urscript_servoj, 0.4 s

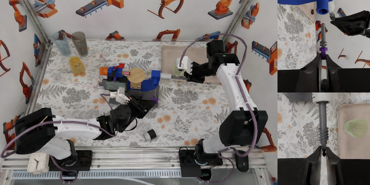R joints 0 85 80 -64 -32 -80, 326 -246 206, 29 53 -79, 96 -15 25, 8. L joints -70 82 33 40 -31 -80, 202 -71 203, 78 -61 -15, -2 -26 97, 8. Camera -172 7 954, 49 -2 -87, -1 -100 2
servoj([0.0009, 1.4865, 1.3921, -1.1191, -0.5637, -1.3963]) # right
rq_move(234) # right
servoj([-1.2224, 1.4227, 0.5758, 0.6926, -0.5342, -1.4023]) # left
rq_move(234) # left

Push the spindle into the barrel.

servoj([0.0284, 1.4794, 1.3751, -1.0814, -0.5553, -1.3647]) # right
rq_move(255) # right
rq_move(255) # left
